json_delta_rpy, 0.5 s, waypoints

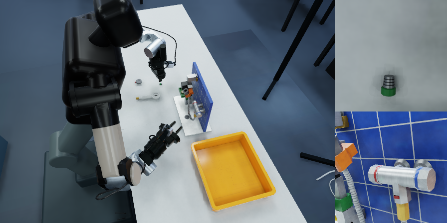R 291 -148 149, 83 55 8, 55 -82 -13, 30. L 296 277 69, 6 2 -100, 20 -98 0, 34. Camera 92 -727 1114, 15 57 -81, 97 -26 0

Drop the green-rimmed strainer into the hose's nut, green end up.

{"right": {"position": {"x": -0.1, "y": 0.0, "z": -0.1}, "grip": 0.55}, "left": {"position": {"x": 4.6, "y": -0.6, "z": -54.2}, "rotation": {"roll": -0.4, "pitch": 0.6, "yaw": -0.4}, "grip": 0.59}}
